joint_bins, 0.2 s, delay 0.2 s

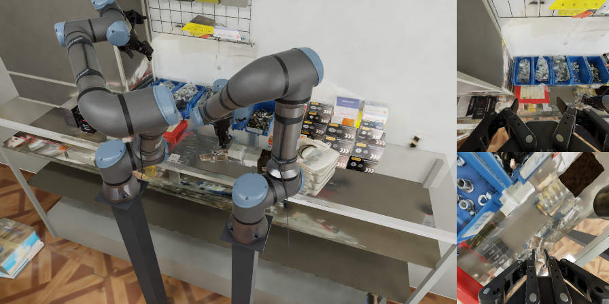R joints -40 -93 -129 -48 90 92, 364 -41 63, 0 0 -100, -66 -75 0, 23. L joints -45 -54 -110 -85 69 41, 383 333 421, 49 -2 -87, 0 -100 2, 87. Camera -696 -447 978, 72 26 -65, 34 -94 0

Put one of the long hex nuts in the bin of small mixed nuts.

129 122 125 137 128 129 69 128 128 128 128 128 128 255
